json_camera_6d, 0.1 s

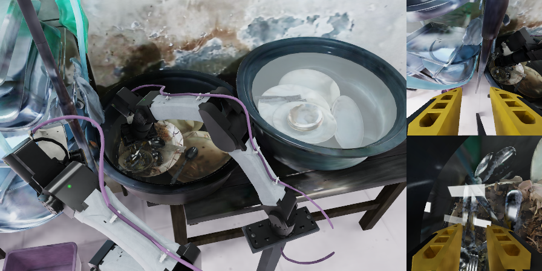R -227 15 1148, -33 37 86, 87 -24 44, 32. L -314 56 790, -27 -24 93, 94 -26 21, 39. Camera 945, 0 -65 -76
{"right": {"position": [-0.227, 0.015, 1.148], "rotation": [-0.368, -0.897, 0.245, 0.867, -0.236, 0.438], "gripper": 0.032}, "left": {"position": [-0.314, 0.056, 0.790], "rotation": [-0.196, -0.934, -0.299, 0.942, -0.264, 0.207], "gripper": 0.039}}

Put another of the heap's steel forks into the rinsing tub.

{"right": {"position": [-0.222, 0.009, 1.127], "rotation": [-0.351, -0.907, 0.231, 0.867, -0.222, 0.445], "gripper": 0.021}, "left": {"position": [-0.314, 0.055, 0.790], "rotation": [-0.196, -0.934, -0.299, 0.942, -0.264, 0.207], "gripper": 0.040}}
